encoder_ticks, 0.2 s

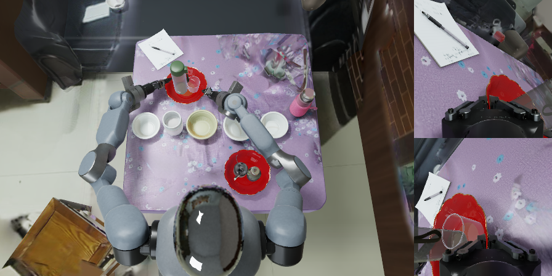R joints -19 73 -16 72 112 -21 41, 674 19 34, 56 47 -69, -26 -69 -68, 5. L joints 11 -59 22 -40 -81 30 30, 742 181 32, 62 -66 -43, -26 -69 68, 6. Camera 14 2 1330, 31 0 -95, 0 -100 0
1829,2875,1865,2862,3321,1813,2515,5,2176,1377,2295,1595,1128,2390,2390,6

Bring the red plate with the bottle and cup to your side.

1835,2868,1856,2868,3334,1820,2516,0,2176,1383,2294,1582,1123,2395,2381,0
